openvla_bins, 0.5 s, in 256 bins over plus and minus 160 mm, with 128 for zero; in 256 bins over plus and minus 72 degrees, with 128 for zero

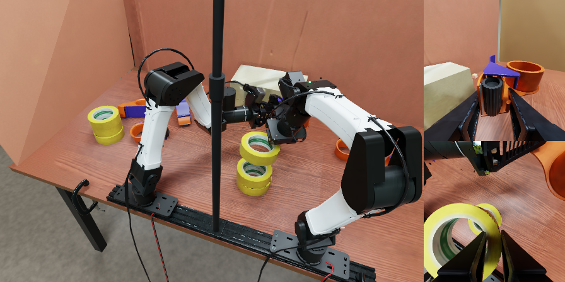R 192 5 808, -16 46 87, 98 -6 21, 22. L 214 -107 936, 98 -12 13, 18 67 -72, 41. Camera 733, 0 -74 -67

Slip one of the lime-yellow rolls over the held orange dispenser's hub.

209 63 120 132 135 151 0 128 128 128 128 128 128 0
